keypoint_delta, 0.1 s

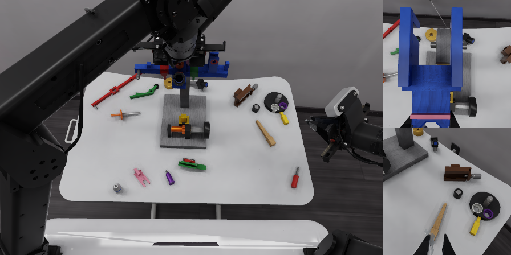R 309 510 302, -55 54 64, 71 -9 70, 9. L -14 403 394, -2 86 50, 100 2 1, 28. Camera 700, 3 88 48, 100 -3 0

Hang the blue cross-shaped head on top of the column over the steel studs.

R500500500500500500500500500 L504505501481499498537502499
